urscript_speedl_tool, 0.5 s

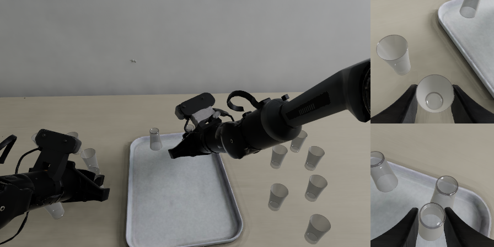R 9 414 452, -37 65 67, 87 -2 50, 26. L -204 414 339, 25 67 70, 94 0 -33, 32. Camera 462, -1 63 78, 100 2 0

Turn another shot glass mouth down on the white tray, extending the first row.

speedl(in_tool([0.000, 0.001, 0.000, 0.00, 0.00, 0.00]), a=5) # right
rq_move(150) # right
speedl(in_tool([0.075, 0.015, -0.057, -0.10, 0.05, -0.31]), a=5) # left
rq_move(182) # left
